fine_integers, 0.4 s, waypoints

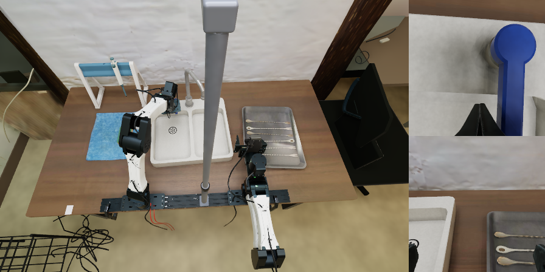R 241 -251 182, 99 -2 -11, -3 -100 -1, 95. L 488 118 93, 47 -2 -88, 10 -99 7, 2. Camera -183 -19 999, 48 -3 -88, -5 -100 1
24141,-25130,18223,23296,-418,20955,9487,48804,11782,9259,29978,1765,7521,226

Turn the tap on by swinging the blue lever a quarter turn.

24140,-25130,18230,23294,-419,20958,9487,47445,15262,12721,29392,917,8640,4226
